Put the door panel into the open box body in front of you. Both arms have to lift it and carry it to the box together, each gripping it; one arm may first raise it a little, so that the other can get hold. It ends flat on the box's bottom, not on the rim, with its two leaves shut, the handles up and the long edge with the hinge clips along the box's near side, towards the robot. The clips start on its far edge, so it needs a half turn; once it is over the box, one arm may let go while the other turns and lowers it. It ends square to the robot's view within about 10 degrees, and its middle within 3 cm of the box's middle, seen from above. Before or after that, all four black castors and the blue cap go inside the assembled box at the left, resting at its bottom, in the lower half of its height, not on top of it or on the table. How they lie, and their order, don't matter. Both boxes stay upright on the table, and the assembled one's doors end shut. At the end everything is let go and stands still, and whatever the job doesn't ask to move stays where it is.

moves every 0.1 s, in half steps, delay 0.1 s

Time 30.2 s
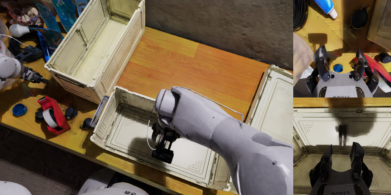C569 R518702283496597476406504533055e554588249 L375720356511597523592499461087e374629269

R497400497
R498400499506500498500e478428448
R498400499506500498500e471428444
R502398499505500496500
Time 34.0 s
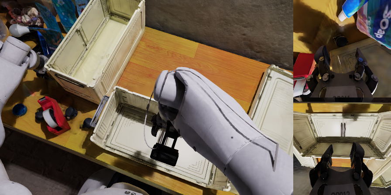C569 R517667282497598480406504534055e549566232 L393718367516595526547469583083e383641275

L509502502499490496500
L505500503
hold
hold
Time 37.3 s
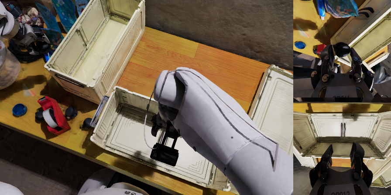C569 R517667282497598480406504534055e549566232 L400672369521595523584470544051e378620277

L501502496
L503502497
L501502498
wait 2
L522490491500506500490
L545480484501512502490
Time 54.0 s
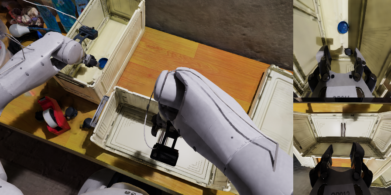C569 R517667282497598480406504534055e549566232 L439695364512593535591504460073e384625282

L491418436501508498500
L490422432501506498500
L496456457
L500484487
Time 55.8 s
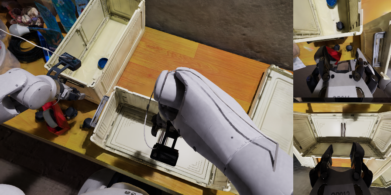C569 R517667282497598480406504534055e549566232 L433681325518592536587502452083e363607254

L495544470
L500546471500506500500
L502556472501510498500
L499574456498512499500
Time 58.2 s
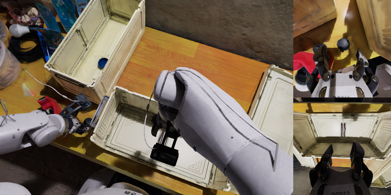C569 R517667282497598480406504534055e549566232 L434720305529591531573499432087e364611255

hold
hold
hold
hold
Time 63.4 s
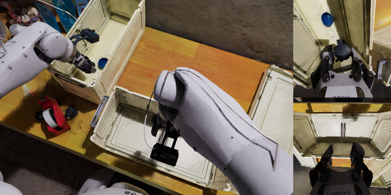C569 R517667282497598480406504534055e549566232 L443689354527595514578487439051e382623280

L501580518494498502490
L501554510
L500552508496498499490
L503562516
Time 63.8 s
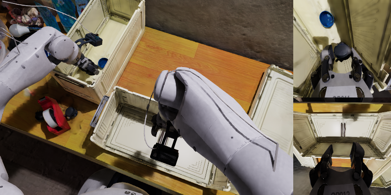C569 R517667282497598480406504534055e549566232 L443701358527595512579485441051e388628284

L505580515496498501490
L502552508
L502550508496498501490
L505562515
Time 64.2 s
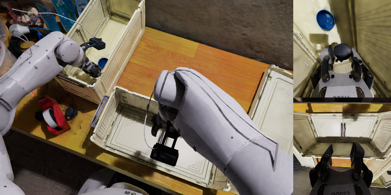C569 R517667282497598480406504534055e549566232 L444712360527596510580484442051e394633286

L507578515494498502490
L502552508
L500534508
L501532510
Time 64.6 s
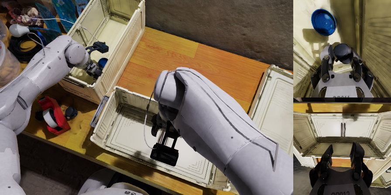C569 R517667282497598480406504534055e549566232 L445723363526596507580482443051e402637289

L504524505500500500515
L500512500498500501515
L500502500500500500513
hold
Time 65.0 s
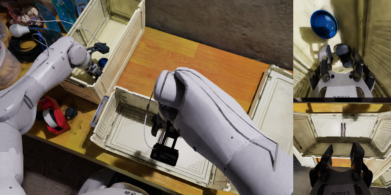C569 R517667282497598480406504534055e549566232 L445726364526596507580482443064e404638290

L498472499
L495444497
L475412495504502501500
L461394487507504502500
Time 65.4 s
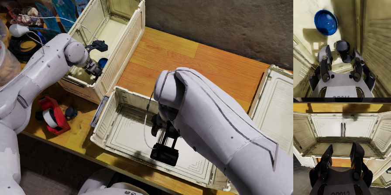C569 R517667282497598480406504534055e549566232 L444719363526596507580483443065e400635289

L451388483509504502500e420462461
L457386482512506498500e425462458
L456388478513506496500
L450392473514508498500
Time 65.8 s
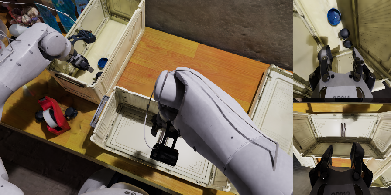C569 R517667282497598480406504534055e549566232 L434697360526596513579487440065e385627281

L446396466516510497500
L442402459517510495500
L463444475511506497500
L489484491
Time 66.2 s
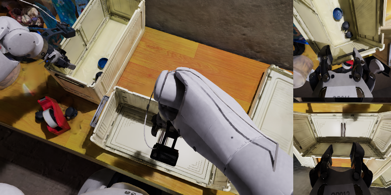C569 R517667282497598480406504534055e549566232 L423678353529593521575491435065e372617271

L507502496
hold
hold
hold
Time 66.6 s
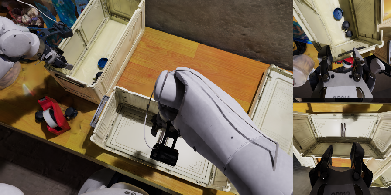C569 R517667282497598480406504534055e549566232 L423677352530593521575491434065e371616268

hold
L483490486504502499500
L464476471506502498500
L448482457506502498500
L448492453508504498500
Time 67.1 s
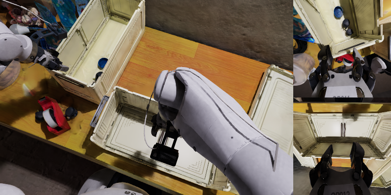C569 R517667282497598480406504534055e549566232 L419674349531592524574492433065e367612263

L447502447506504498500
L448516447
L447528447502502499500
L449534448502504499500
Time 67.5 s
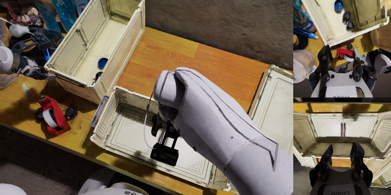C569 R517667282497598480406504534055e549566232 L409674340534590527572494431065e362603250

L450540450502504499513
L453546454504502499513
L453550454503502497509
L455554455503504497510
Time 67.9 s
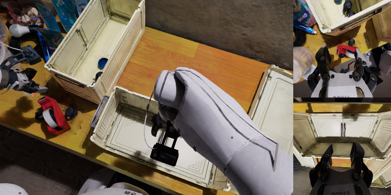C569 R517667282497598480406504534055e549566232 L400680332536588530570496429076e361597242

L454556459503504497508e503478491
L457556461503502497505e503482497
L456560463503502497500
L458562465503504495500
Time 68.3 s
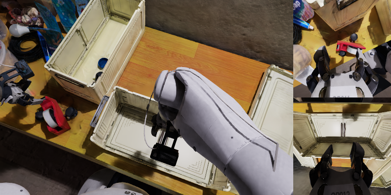C569 R517667282497598480406504534055e549566232 L392691325540585533567497426085e361593239

L458564465503504495500
L461564466505504494500
L462566465505506494500
L464560469505504494500
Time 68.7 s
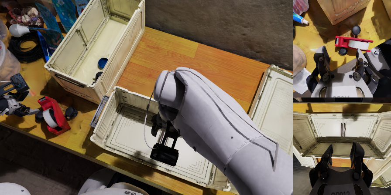C569 R517667282497598480406504534055e549566232 L385703319545582536564498423085e361595240

L475542478
L478534484502502499500
L483530486505504496500
L482532482
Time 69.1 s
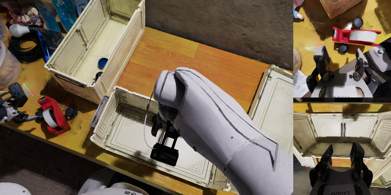C569 R517667282497598480406504534055e549566232 L380711315549579537562499421085e361598243

L485528484501502498500
L489522491
L489520491
L491514492500502500500
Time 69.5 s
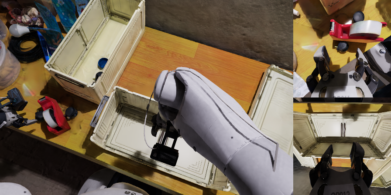C569 R517667282497598480406504534055e549566232 L378715313551577538561499421085e361601246

L494512493
L492512494502500499500
L494512493
L493512492
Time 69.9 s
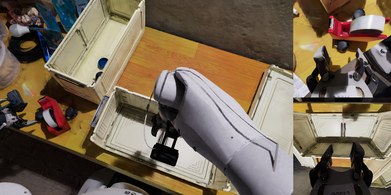C569 R517667282497598480406504534055e549566232 L377717312552577538560499420085e361603247

L496510495500502500500
L497506497
L498504499
hold
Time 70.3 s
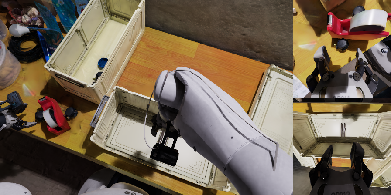C569 R517667282497598480406504534055e549566232 L376718312552576538560499420085e361604248

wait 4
L507520502
L516540506
L521552506
L517552509
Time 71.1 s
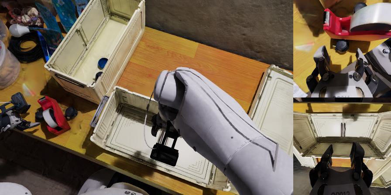C569 R517667282497598480406504534055e549566232 L378724312552577538560500420085e362607250

L511538507
L506524505
L499510502500500500460
L500504500500500500460
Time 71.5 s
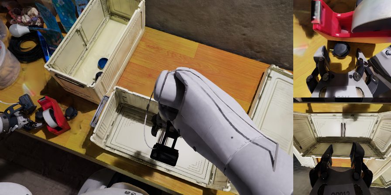C569 R517667282497598480406504534055e549566232 L380730314552577538559499420080e363612254

L500500500500500500460
L500500500500500500460
L500500500500500500460
L500500500500500500460
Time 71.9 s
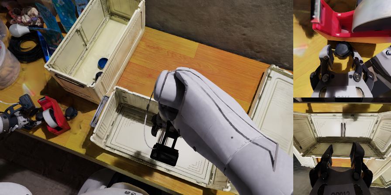C569 R517667282497598480406504534055e549566232 L380731314552577538559499420058e363612254

L489478497498496501490
L477454494497492503490
L472422504498486507490
L481402512496484507490
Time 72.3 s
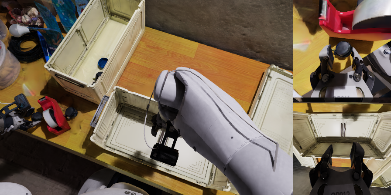C569 R517667282497598480406504534055e549566232 L377725312549578538563499422058e362607250

L499390523496484507490
L516390533498486507490
L535394540500488506490e509438462
L542398544498488509490e512446471
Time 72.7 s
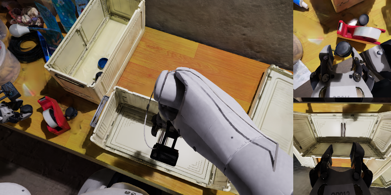C569 R517667282497598480406504534055e549566232 L376705316539583540572499431058e361594239

L551408545497490509490
L559412549498490507490
L562416554500492506490
L565420558502494506490
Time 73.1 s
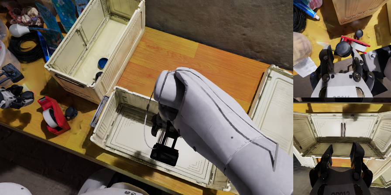C569 R517667282497598480406504534055e549566232 L385688324530586541579501438058e363587235

L543450537
L522478516
hold
hold
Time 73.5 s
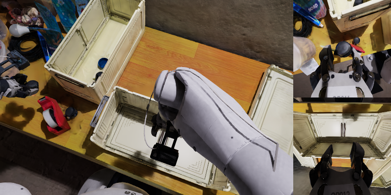C569 R517667282497598480406504534055e549566232 L392681330528586542580503440057e363587236

hold
hold
hold
hold
hold
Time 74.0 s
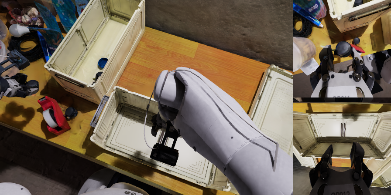C569 R517667282497598480406504534055e549566232 L392680330528586542580503440057e363587236

hold
L515484514499498502490
L531468528
L549456544502498499490
L547458546
L548460548501498502490
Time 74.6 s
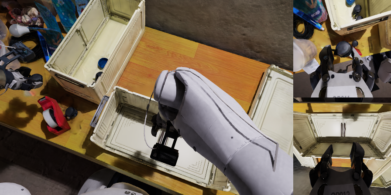C569 R517667282497598480406504534055e549566232 L398675335526587541581504441057e362591239

L549470552
L555478557
L552484555502498499490
L550500554501494502490
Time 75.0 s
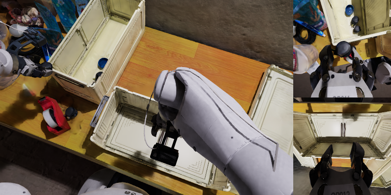C569 R517667282497598480406504534055e549566232 L408670345524588541582505442057e363600249

L550516554499492504490
L550526550499492504490
L547536544498490507490
L539548539496486507490
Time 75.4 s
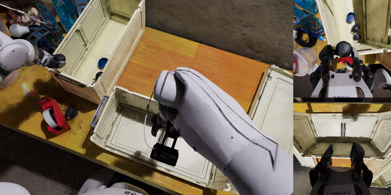C569 R517667282497598480406504534055e549566232 L417674355517589542585508447057e367614261

L539556534496486507490
L531562528495486510490
L528566525495486510490e549558544
L525568526495486510490e549554539
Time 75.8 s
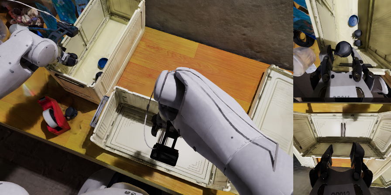C569 R517667282497598480406504534055e549566232 L424684362507591541589513456057e375625272

L524572524496488507490
L518572524497488509490
L518570524497488509490
L516570525496492507490
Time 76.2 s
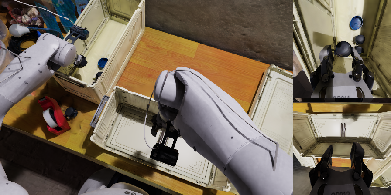C569 R517667282497598480406504534055e549566232 L428696367498592540591518463057e384634279

L514572525498494507490
L511572528500494506490
L510572526499496504490
L506570527499496504490
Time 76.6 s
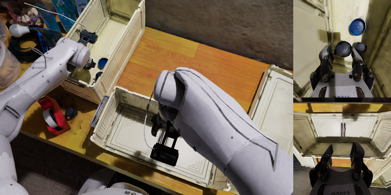C569 R517667282497598480406504534055e549566232 L431711372491592538592522468057e395641284

L504570528
L504554522
L500538515
L497516511501500502515
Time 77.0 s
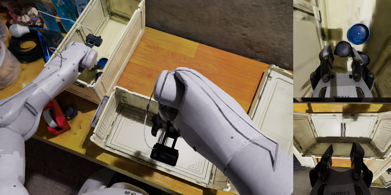C569 R517667282497598480406504534055e549566232 L433723377490592537592523469057e404645287

L497506505501502502515
L497500503502502501513
L499500502
L499474498
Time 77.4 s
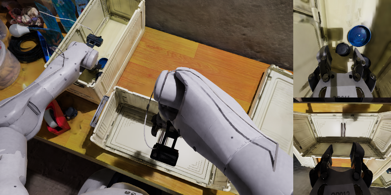C569 R517667282497598480406504534055e549566232 L433724378489592537592523469071e405645287

L500446494
L495422476502508499500
L492410465503518497500
L484410455503516495500
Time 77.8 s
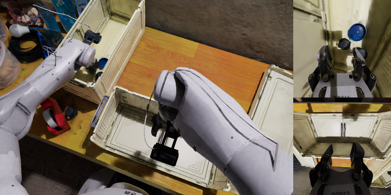C569 R517667282497598480406504534055e549566232 L432713375491592538591523466071e398641285

L487412450501512496500
L489412449501508498500
L487412450501506498500
L486414448
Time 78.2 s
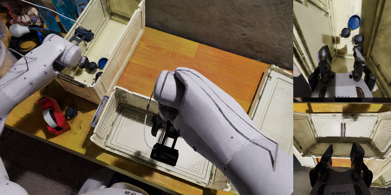C569 R517667282497598480406504534055e549566232 L430695365497592539589521459071e384633279

L484414446502504499500
L482418441502510501500
L477420438501514504500
L486456460501510504500
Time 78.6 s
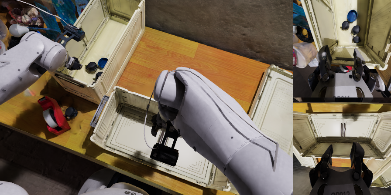C569 R517667282497598480406504534055e549566232 L427678353499592540587520455071e375624272

L494484487
L499502496
hold
hold
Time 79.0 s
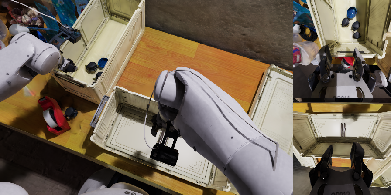C569 R517667282497598480406504534055e549566232 L425674350499592540585522453071e371620268

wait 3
L491490478499510502500
L482478455499520504500
L475492445500524506500
L475514439498524509500
L476528434497522509500
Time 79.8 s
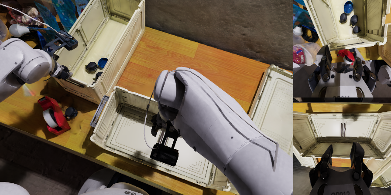C569 R517667282497598480406504534055e549566232 L423672343502592540579523443071e367614263

L480542439496516507500
L483554444497512505500
L485562444497512505500
L485544458495508506500
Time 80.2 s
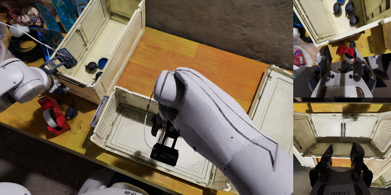C569 R517667282497598480406504534055e549566232 L419680331503592540570526433071e363605253

L489548464495504506500
L490556467499506504500
L489572455497506505500
L490550466497504503500
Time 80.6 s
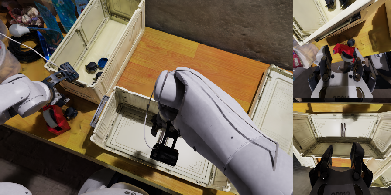C569 R517667282497598480406504534055e549566232 L417690325502592539566528430071e363603251

L493552471495506504500
L491562478498506507500
L491574471496506507500
L493554477495504504500
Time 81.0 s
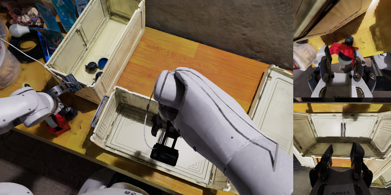C569 R517667282497598480406504534055e549566232 L416699321501592539562530428071e363604252

L493546485497504503500
L494542495500506506500
L495542491497506505500
L494534493497504505500
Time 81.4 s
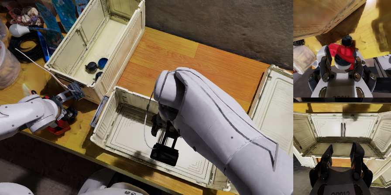C569 R517667282497598480406504534055e549566232 L415710318499593538557531424071e363608255

L494528495
L496522495497502503500
L494518495
L495516497
